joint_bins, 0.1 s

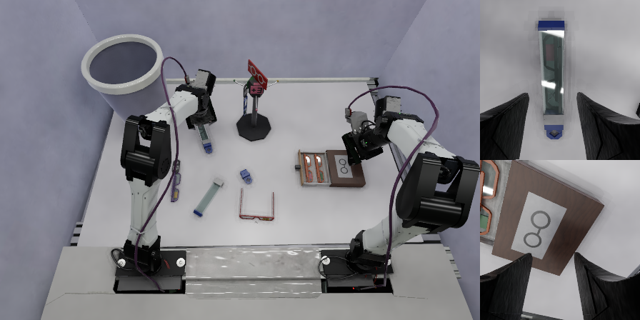R joints -12 95 66 -45 -12 -34, 321 -356 83, 30 13 -95, 41 -91 0, 49. L joints -18 129 104 -41 -18 -33, 491 185 59, 47 17 -87, 33 -95 -1, 54. Camera -112 42 851, 49 0 -87, -1 -100 0

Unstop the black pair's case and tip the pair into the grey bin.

128 128 128 128 128 128 147 128 127 125 130 128 128 159
